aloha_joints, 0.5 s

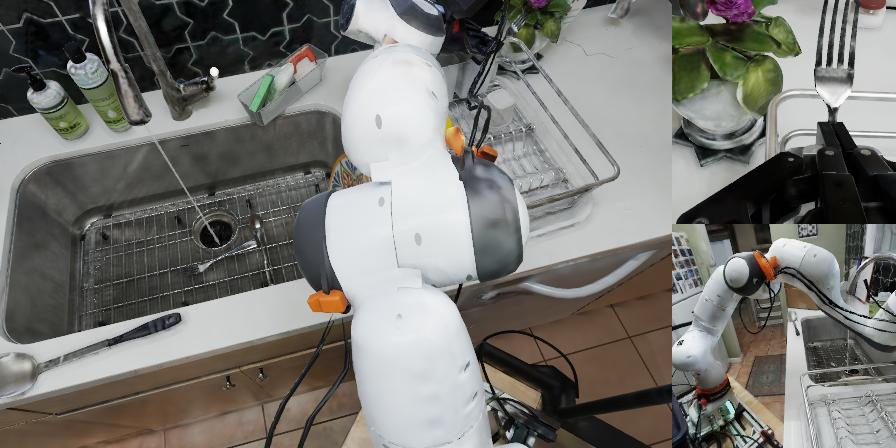R joints -39 40 -29 -79 -54 125 -79, 236 -774 156, -62 -67 -42, -74 67 3, 5. Camera 136 -2 748, 25 -40 -88, -86 -51 -2
[-0.677, 0.699, -0.509, -1.387, -0.946, 2.176, -1.385, 0.05]

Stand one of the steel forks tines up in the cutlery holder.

[-0.672, 0.709, -0.517, -1.390, -0.979, 2.198, -1.342, 0.23]
